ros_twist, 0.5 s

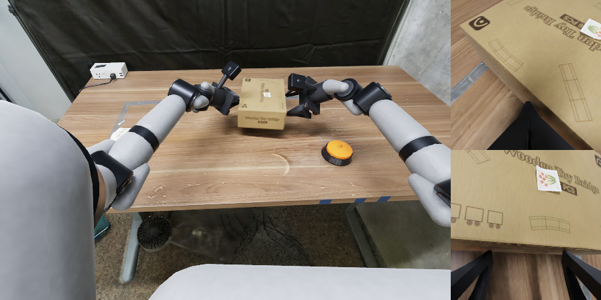R 677 -131 87, 42 63 -65, 87 -8 48, 66. L 697 35 81, 56 -64 -53, -77 -64 -3, 0. Base. Camera 68 59 507, 69 2 -72, 2 -100 0

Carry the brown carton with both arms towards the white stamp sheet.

right_twist: {linear: {x: 0.000, y: 0.001, z: 0.000}, angular: {x: 0.00, y: 0.00, z: 0.00}}
right_gripper: {position: 0.066}
left_twist: {linear: {x: 0.000, y: -0.001, z: 0.000}, angular: {x: 0.00, y: 0.00, z: 0.00}}
left_gripper: {position: 0.000}
cmd_vel: {linear: {x: -0.007, y: 0.048}, angular: {z: -0.008}}
